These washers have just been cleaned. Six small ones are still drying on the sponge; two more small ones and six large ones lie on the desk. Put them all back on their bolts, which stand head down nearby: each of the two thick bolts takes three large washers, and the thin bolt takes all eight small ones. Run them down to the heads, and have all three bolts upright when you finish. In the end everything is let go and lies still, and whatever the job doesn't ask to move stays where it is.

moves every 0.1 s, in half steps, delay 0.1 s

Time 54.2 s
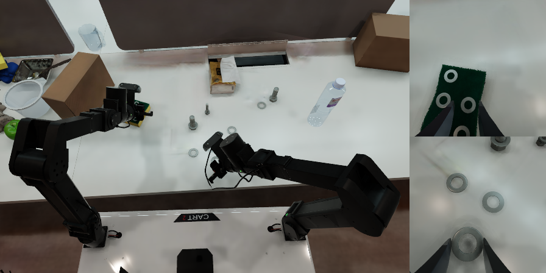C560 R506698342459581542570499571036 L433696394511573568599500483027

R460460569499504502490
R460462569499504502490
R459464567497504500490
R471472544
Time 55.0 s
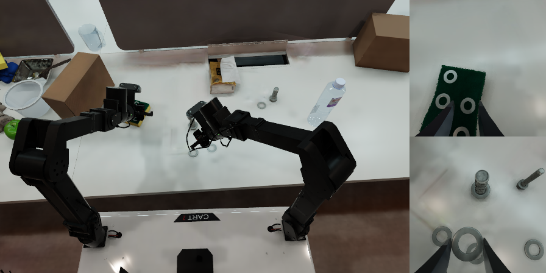C560 R493689366466585540575499566036 L433696394512572568599500483027

R478480539500502503490
R475480542499502502490
R471476546500504503490
R475478539
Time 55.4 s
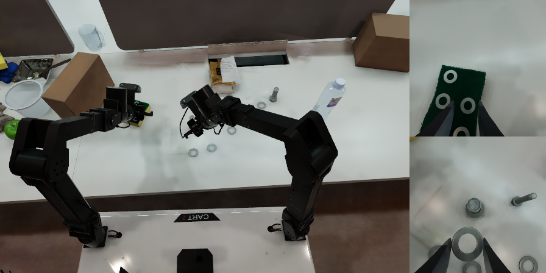C560 R490688373468586539576499565036 L433696394512572568599500483027

R480480533500504503490
R482480527
R485486521
R486490520
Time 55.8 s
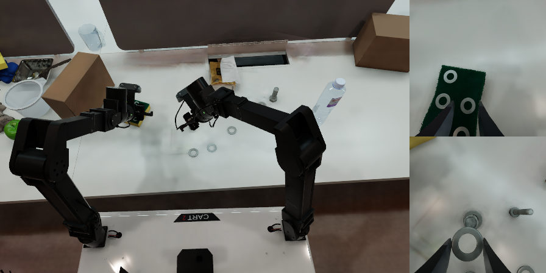C560 R487688377470587538577499564036 L433696394512572568599500483027

R486492520502502504490
R485490521
R485490521502504504490
R487488518502504504490
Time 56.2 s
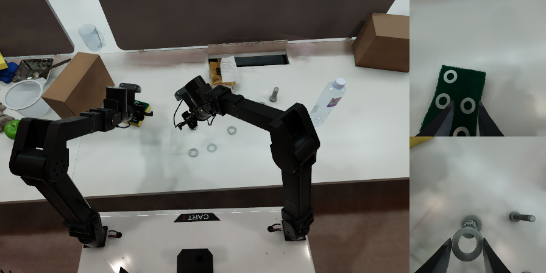C560 R486689379470588537577499564036 L433696394512572568599500483027

R493488512
R494486508
R495486509505502504490
R495486509505502504490
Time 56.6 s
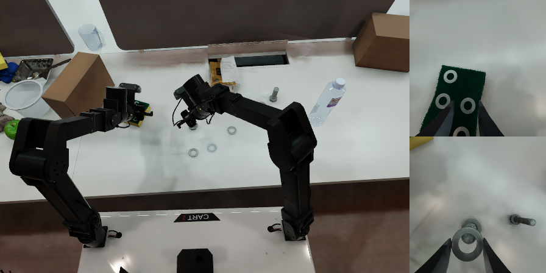C560 R486689379471588537577499563036 L433696394512572568599500483027

R495486509505502504490
R495488506505502504490
R495488506
R496490505
R497492503
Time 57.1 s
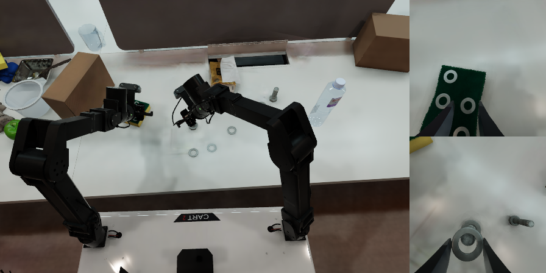C560 R485689380470588538578499562036 L433696394512572568599500483027

R499494502
R499496502
hold
hold
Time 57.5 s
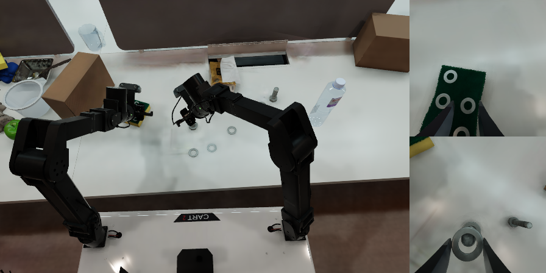C560 R485688381470587539578499562036 L433696394512572568599500483027

hold
R501504498
R501506498
R501510498
R501512498
R501512498
R500510500
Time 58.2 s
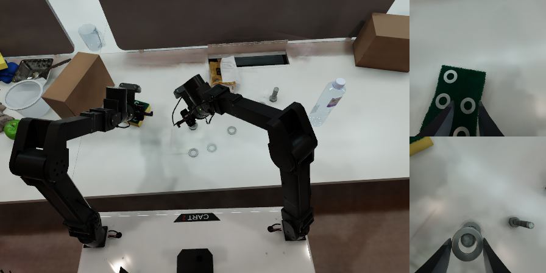C560 R485689381470587539578499562036 L433696394512572568599500483027

R500510500
R501512498
R501516498
R501516498
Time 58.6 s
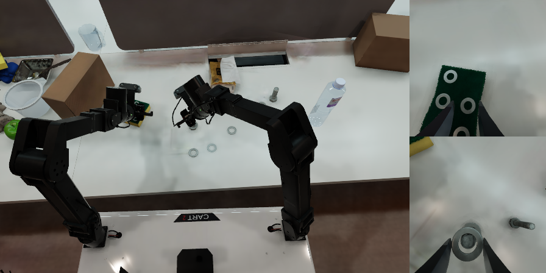C560 R485690381469587540578499562036 L433696394512572568599500483027

R500516500
R501520498
R501524498
R501524498
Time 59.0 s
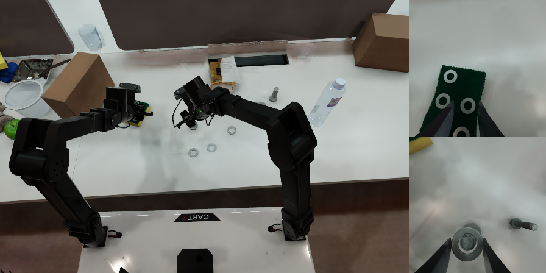C560 R485691381469586540578499562036 L433696394512572568599500483027

R500524500
R500524500
R501522498
R503522500
